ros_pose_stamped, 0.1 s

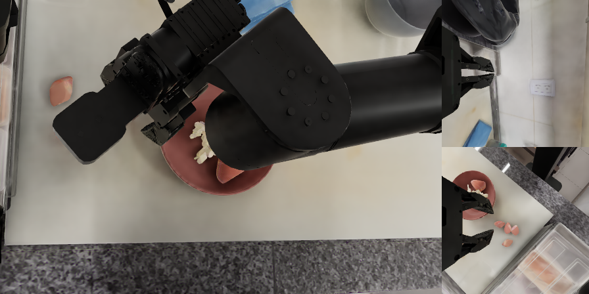R 311 69 82, 0 1 -100, 77 64 1, 48. L 487 231 188, 95 -13 -28, -14 -99 -2, 4. Camera 147 193 716, 17 -35 -92, -6 -94 34
right_pose: {position: {x: 0.3112, y: 0.0692, z: 0.0820}, orientation: {x: -0.426, y: -0.905, z: -0.005, w: 0.002}}
right_gripper: {position: 0.0483}
left_pose: {position: {x: 0.4872, y: 0.2309, z: 0.1884}, orientation: {x: 0.798, y: -0.060, z: 0.599, w: 0.036}}
left_gripper: {position: 0.0040}

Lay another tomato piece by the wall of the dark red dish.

right_pose: {position: {x: 0.3161, y: 0.0841, z: 0.0692}, orientation: {x: -0.424, y: -0.906, z: 0.003, w: 0.000}}
right_gripper: {position: 0.0488}
left_gripper: {position: 0.0038}
